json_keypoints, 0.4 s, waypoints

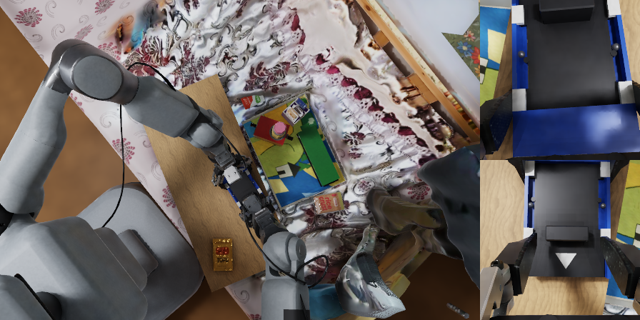R 409 -107 159, 5 42 -91, 99 -11 0, 58. L 415 -37 110, -6 -52 -85, -99 11 1, 88. Camera 438 -45 1390, 2 5 -100, 78 -63 -1
{"right": {"points": [402.6, -157.9, 267.9, 369.9, -103.1, 159.1, 447.3, -111.5, 159.4]}, "left": {"points": [422.9, 26.4, 212.1, 361.7, -30.6, 110.5, 469.3, -42.5, 110.0]}}

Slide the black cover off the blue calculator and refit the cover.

{"right": {"points": [402.5, -153.2, 255.4, 369.8, -98.0, 146.9, 446.1, -106.6, 146.8]}, "left": {"points": [423.0, 26.6, 212.1, 382.0, -32.6, 110.3, 449.2, -40.0, 110.0]}}
